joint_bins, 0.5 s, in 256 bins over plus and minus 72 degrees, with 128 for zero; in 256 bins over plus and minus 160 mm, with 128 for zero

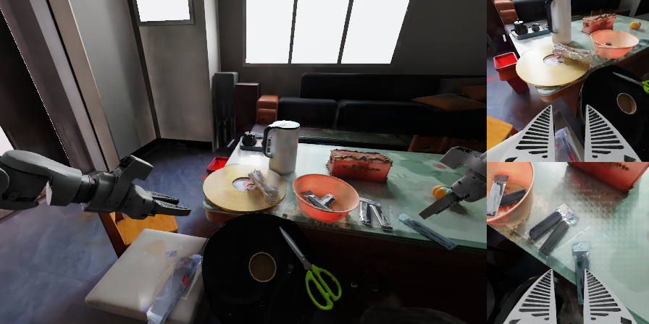R joints 77 -81 -130 -76 44 -55 57, 517 -574 105, 31 13 -94, 37 -93 0, 53. L joints 65 71 -30 -130 -69 61 -23, 495 215 142, 56 -52 -65, -69 -73 0, 56. Base. Camera 31 23 531, 89 0 -45, 0 -100 0

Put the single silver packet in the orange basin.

125 127 125 147 121 148 140 115 128 128 128 128 128 128 128 123 128 128 128
